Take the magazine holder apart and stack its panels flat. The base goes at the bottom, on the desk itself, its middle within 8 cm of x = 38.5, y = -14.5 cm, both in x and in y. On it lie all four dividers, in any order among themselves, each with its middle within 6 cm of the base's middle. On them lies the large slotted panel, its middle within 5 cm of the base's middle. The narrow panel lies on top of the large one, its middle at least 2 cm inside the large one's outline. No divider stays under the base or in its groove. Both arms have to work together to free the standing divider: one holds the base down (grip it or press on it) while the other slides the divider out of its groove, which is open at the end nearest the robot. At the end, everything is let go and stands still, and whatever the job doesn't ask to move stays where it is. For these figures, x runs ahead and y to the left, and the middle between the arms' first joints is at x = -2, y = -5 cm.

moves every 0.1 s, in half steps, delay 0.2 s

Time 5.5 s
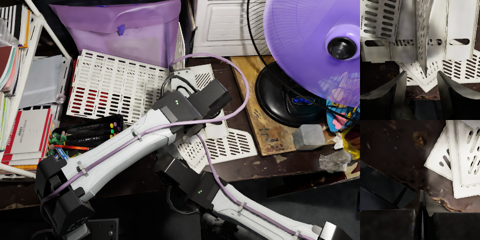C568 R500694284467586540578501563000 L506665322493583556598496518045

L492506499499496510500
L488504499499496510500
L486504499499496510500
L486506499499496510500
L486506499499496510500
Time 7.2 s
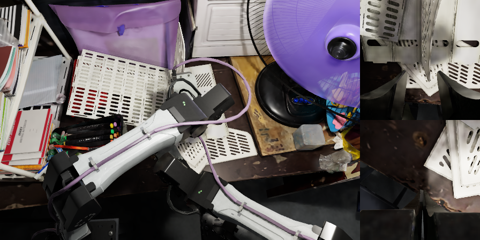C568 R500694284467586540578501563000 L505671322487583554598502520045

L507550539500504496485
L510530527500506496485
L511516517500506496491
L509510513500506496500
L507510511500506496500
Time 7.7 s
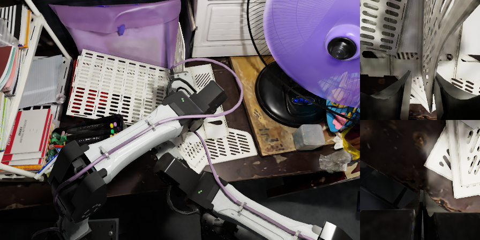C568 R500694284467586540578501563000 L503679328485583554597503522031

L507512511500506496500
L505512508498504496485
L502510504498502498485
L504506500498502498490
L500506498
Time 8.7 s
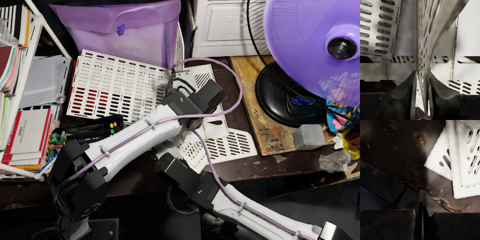C568 R500694284467586540578501563000 L505680330489582556598501519011

L498502498
L498502498
L498502498
R498500522500502496500 L498488498502498502498
R499500542503502492500 L498476498506498502498
R495500558503502488500 L502468498508500503498
R487490567505500490500 L506460500510502503498
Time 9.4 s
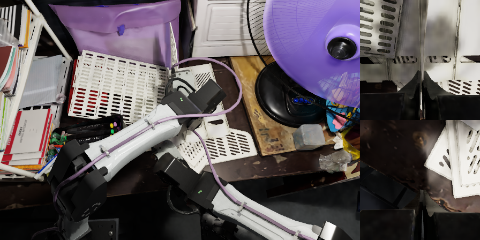C568 R500695284468586539578500563000 L505680330489582556598501519003

R479482563508498497500 L508458501512502503498
R479484557508498501500 L516456503512508503498
R484490549506498500500 L524458504514512501498
R484492545 L530456506516514501498
R481492539 L529458508516512499498
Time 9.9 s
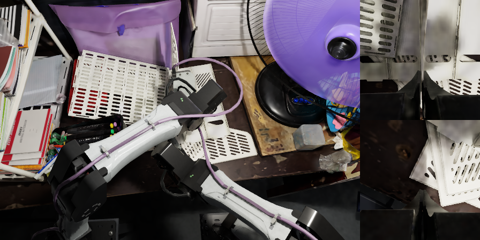C568 R501696292475588540579495561000 L505679329489583555598502518003

R479492534504496502500 L527458510516510497498
R481496535504496502500 L525458514516506497498
R481496535 L523458516516504495498
R481498535504498504500 L523458518516504495498
R480494528504498506500 L523456518516504495498
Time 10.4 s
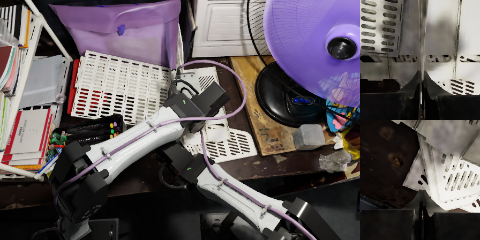C568 R501698296477588541579493561000 L506679328489583555599504513003

R480490526504498506500 L523458518516502495498
R480488522502498506500 L519460516514502495498
R482490519 L511466515514500495498
R480490519 L501476516512498499498
R483492517 L497480516510496499498
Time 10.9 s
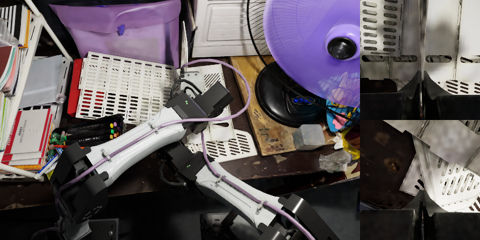C568 R501698298477588542579492561000 L509677328492582557599502510003

R485492513 L497480516510496499498
R489494507 L499482512508496497498
R494498502 L499486510506498496498
L500488504
L502490502
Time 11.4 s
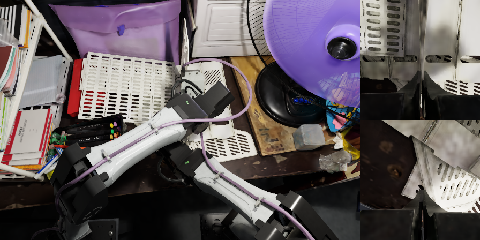C568 R499697300475587542579493561000 L509676329491580559599503510003

L502490498
L502492498
L500492498
L502492498
L500492498
L500494498
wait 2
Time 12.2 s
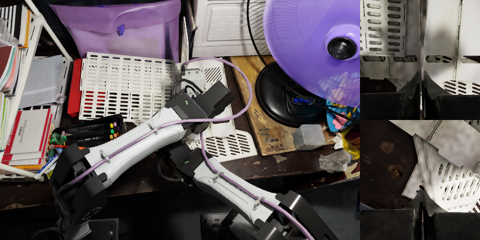C568 R499697300475587541579494561000 L509675330492579561599502511003

L500506498
L500506498
L500506498
L500506498
L500506498
L500506498
R502506502 L500506498
R502512502 L500506498
R502518502 L500506498
R502522500 L500506498
R506526498 L500506498
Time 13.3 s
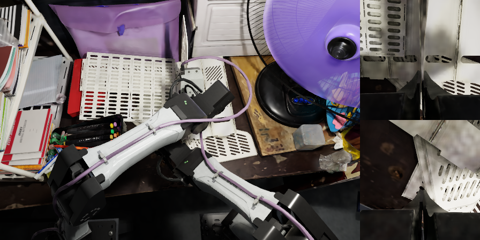C568 R498697300474587541579494561000 L509674330492578562599501511003

R508530495 L500506498
R513534491 L500506498
R515538487 L500506498
R522536480494500494500 L500506498
R528534474493500491500 L500504498
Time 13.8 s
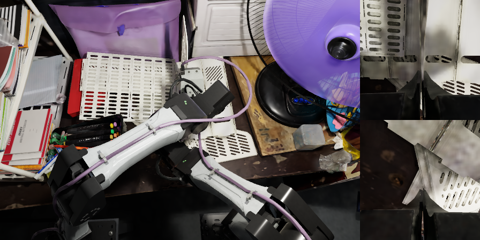C568 R497700302473586543579494561000 L509674330493579561599501511003

R532532470489500489500 L500504498
R537530467487500487500 L498504498
R539530461485498485500 L498504498
R546532455483498483500 L498504500
R550532450481498480500
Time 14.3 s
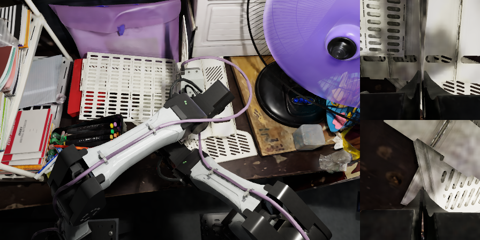C568 R498702301474587542579494561000 L509674330493579561599501511003

R552532448482500478500
R552530446481500480500
R553530442483500481500
R557530438483500483500
R559530435483500483500
R560530433483500481500
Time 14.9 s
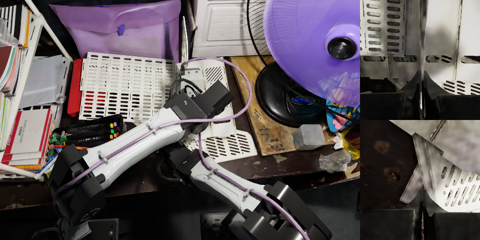C568 R499702300476588540579494561000 L509674330493579561599501510003

R556530432483500481500
R554530430483498483500
R556530426483498485500
R556528426483498485500
R552528426485496487500
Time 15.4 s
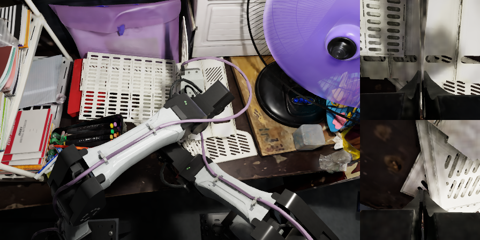C568 R501702296476589539577493563000 L509674330493579561599501510003

R550528426485496487500
R550528428485496487500
R550528428483496487500
R550528430483496487500
R550528430483496489500
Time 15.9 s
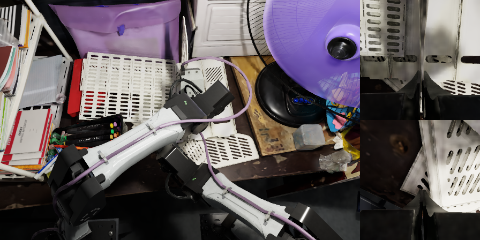C568 R503703290474589539575493566000 L509674330493579561599501510003

R550528430485496489500
R550528430485496489500
R548528430485496489500
R548528432485496489500
R549530434483498489500
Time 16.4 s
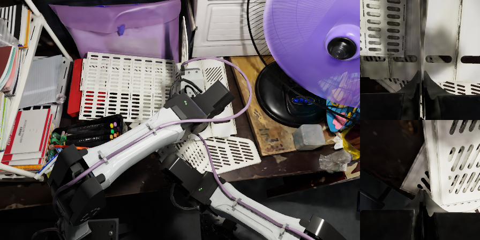C568 R505702285472588537571493570000 L509674330493579561599501510003

R547530438485498489500
R539526443489498493500
R537526443489496493500
R536526447491496493500
R533524461491500491500
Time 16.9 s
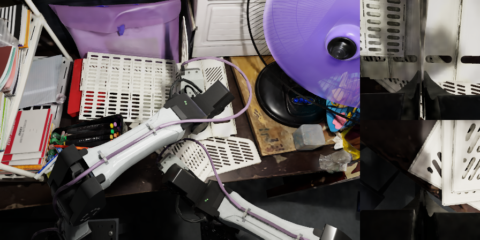C568 R508704278471590534568495573000 L509674330493579561599501510003

R533524463491500491500
R535524465493502491500
R533524463493500493500
R535522463494500494500
R535522465495500492500
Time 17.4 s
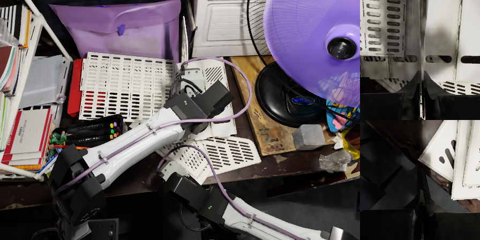C568 R509704273469590531565496576000 L509674330493579561599501510003

R535524467495500492500
R536524475495504490500
R535524483497506490500
R535522489497506490500
R533520491497506490500
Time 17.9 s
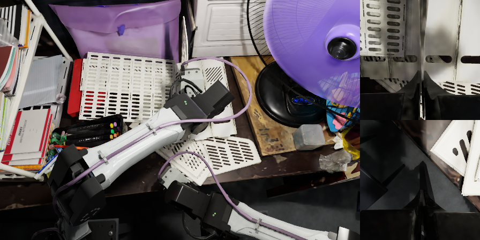C568 R509705268466590528562499578000 L509674330493579561599501510003

R533520491499506490500
R533520489499504490500
R529516492499504490500
R520510498500504494500
R510504501
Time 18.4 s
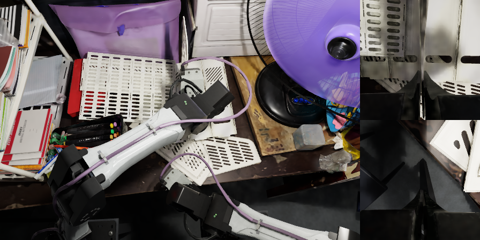C568 R512706267469591528563498578000 L509674330493579561599501510003

R504502500
hold
hold
hold
hold
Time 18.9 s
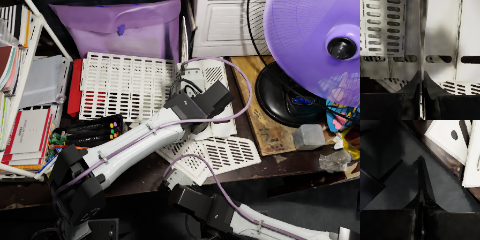C568 R513707267471591528564497576000 L509674330493579561599501510003

R498474498 L500496500
R500448496 L500490500
R494428506 L500486500502498500498
R482416519502504506500 L500480500504498500498
R477436536504510506500 L500480500
R476458548504512506500 L500482500
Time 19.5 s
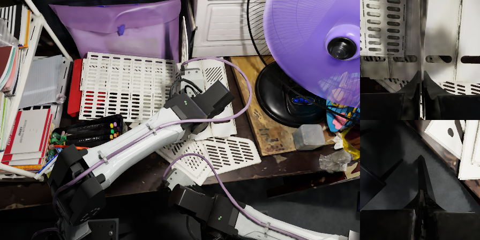C568 R513701267470591529564497577000 L509674330493579561599501511003

R469472558505512508500 L502482498
R457474567507510513500 L502482498
R438466573510508521500 L502482498
R432462575512504523500 L502482498
R432462569512502523500 L502484498
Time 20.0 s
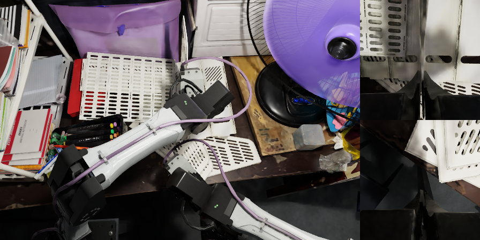C568 R513697274475591533573496568000 L509674330492579561599501511003

R442466552510498521500 L498490498
R448476544508496521500 L498496496
R453482540507496519500 L498498496
R457486539507496517500 L498498496
R457488535507494515500
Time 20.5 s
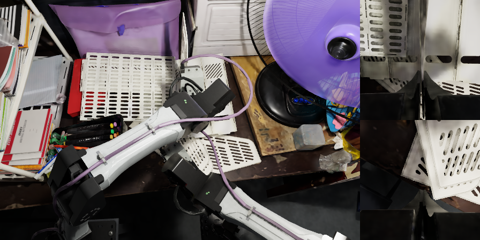C568 R508696283474589539579496562000 L509672331492578562599501511003

R459488533507492515500
R464494529505492514500
R468498528505492512500
R470500524503492512500
R475500516503492510500
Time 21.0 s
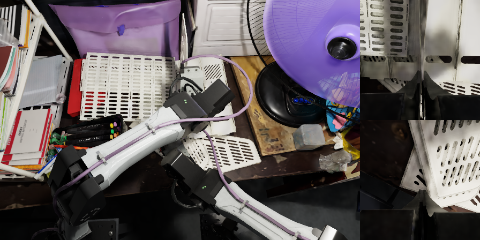C568 R506697287473587540580497560000 L508672330491578562599502512003

R477498512501492510500
R479498508501492508500
R481498507499492508500
R483498507500492506500
R483500507500492506500
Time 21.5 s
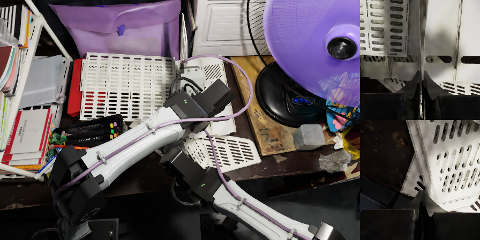C568 R504697288471586541580498560000 L509672330491578562599502512003

R486498505502492506500
R488496505502494506500
R492496503
hold
hold
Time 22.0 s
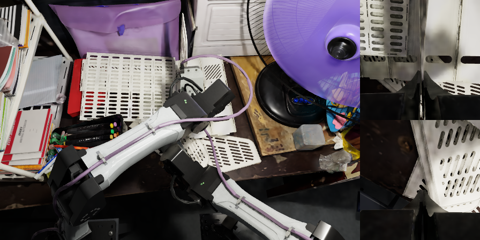C568 R502697289467586540578500563000 L509672330491578562599502512003

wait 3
R502506500
R502512500
R502518500
R502522500
R500522500
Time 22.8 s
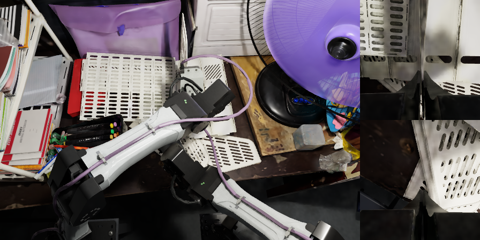C568 R502697289466585540577501563000 L509672330491578562599502512003

R498522502
R498520502
R498520502
R504520496498500496500
R511520489494500494500
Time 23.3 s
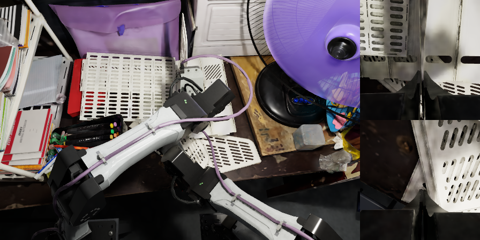C568 R502701289467586540577501563000 L509672330491578562599502512003

R520520481493500489500
R528522474489500487500
R535526469487500483500
R543528463483502481500
R550532456482500476500
R556534450480502474500
R556532446480500474500
R561532443480502474500
R565532439480502474500
R565532437482502476500
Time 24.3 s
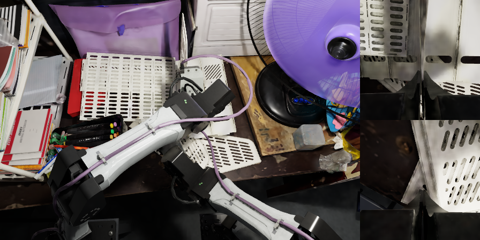C568 R502702289467586540577501563000 L509672330491578562599502512003

R563532437482502476500
R561532439482504476500
R559532439482502476500
R559532437482500476500
R557530436484496477500
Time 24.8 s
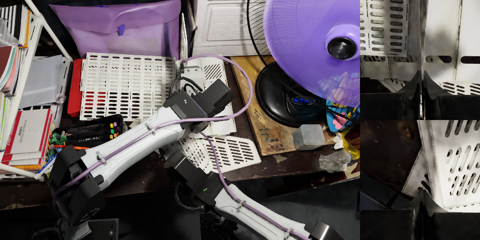C568 R504702286467586539576500565000 L509672330491578562599502512003

R557530436484496477500
R557530436484496477500
R557530438484496479500
R557532438484496479500
R555532438484494479500
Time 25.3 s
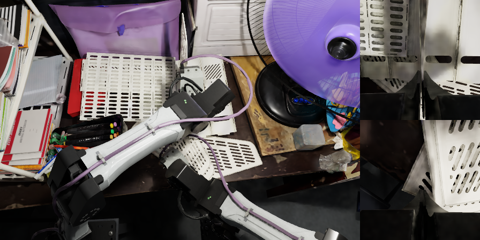C568 R506702281466586538573499568000 L509672330491578562599501512003

R553532438484494477500
R555534438484494477500
R554534446482498476500
R556534448482500476500
R556536446482498476500
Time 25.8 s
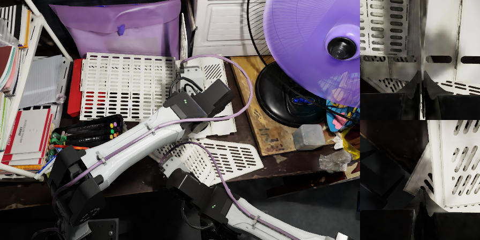C568 R507702276463586536568498573000 L509672330491578562599501512003

R556536446484498477500
R559536444482496476500
R559538442482498474500
R558538446482498474500
R560538451482500474500
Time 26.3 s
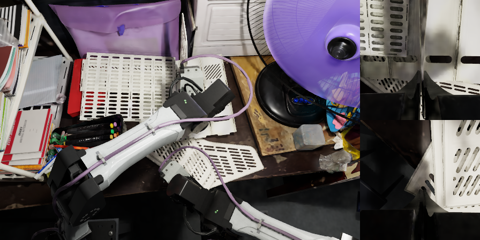C568 R507702274461585536565498576000 L509672330491578562599501512003

R559536459482504474500
R559536461482504474500
R557534462482504476500
R557534462482502476500
R557534462482502474500
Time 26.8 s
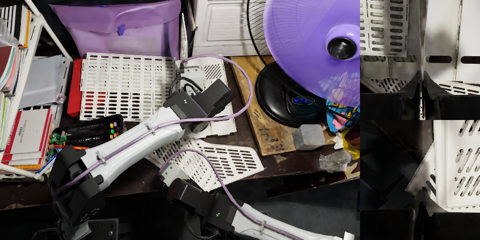C568 R507702272460585535564498577000 L509672330491578562599501512003

R557534462484502475500
R557534462482502474500
R547510470486502479500
R536488477489502485500
R525464484493500489500
R509444493496500496500
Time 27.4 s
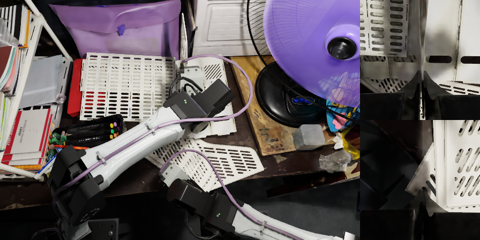C568 R507702272461585535564498577000 L509672330491578562599501512003

R501430510502506502500
R496422526505510510500
R525436538503524508500
R555450544500534502500
R552464532498526500500
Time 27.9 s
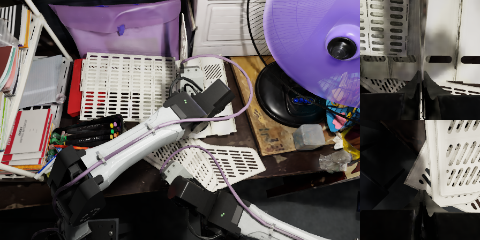C568 R509696271464587533565498576000 L509672330491578562599501512003

R554466528498524498500
R558464533498524498500
R546464532500520500500
R549462536500522500500
R551460536500522500500
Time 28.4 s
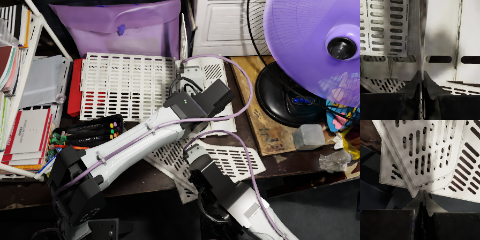C568 R522692279476589539585500553000 L509672330491578562599501512003

R543462534502518502500
R547464538500520500500
R551468540498522498500
R543470538500518498500
R542472552502514498500
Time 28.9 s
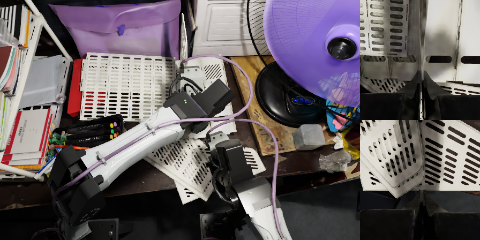C568 R533689286484590541594501534000 L509672330491578562599501512003

R541472565504508498500
R533472563508506501500
R530474581512498499500
R527478592516492499500
R523474588516492499500
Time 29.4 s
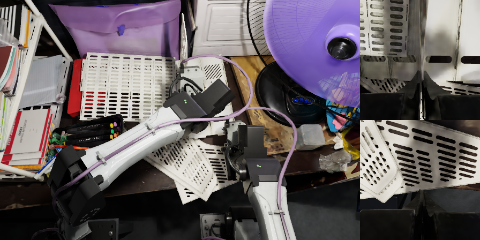C568 R542689291491593536598502519000 L509672330491578562599501512003

R526478598516494499500
R528480603516492499500
R524476596518494497500
R528480601518494497500
R530482603516494497500
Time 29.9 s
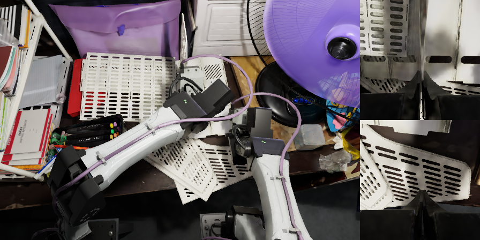C568 R547691303490593535598503520000 L509672330491578562599501512003

R527482592514496499500
R522492580516496497500
R517500566514494497500
R514514551512496499500
R513526541510496499500
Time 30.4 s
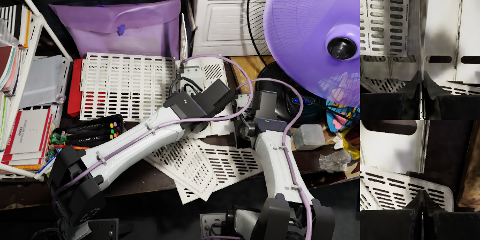C568 R550693315490592537598503521000 L509672330491578562599501512003

R509524535512496499500
R506528525510496499500
R505530518508498499500
R505528518506498498500
R505526518506498498500
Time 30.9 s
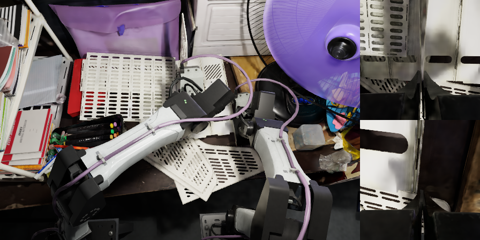C568 R551699318489592539598502522000 L509672330492578562599501512003

R504526520506498498500
R502520500504498498500
R502516480500498500500
R499514464498498500500
R498516450492498501500
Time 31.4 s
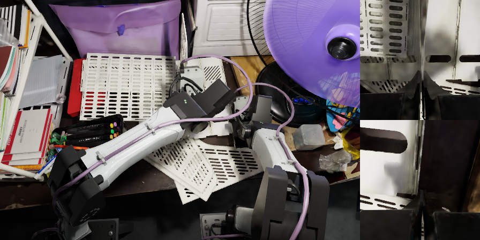C568 R551703318489592539598502522000 L509672330492578562599501512003

R495516437490498501500
R494514427486498501500
R493516417484498501500
R491516415484498501500
R491514413482498503500
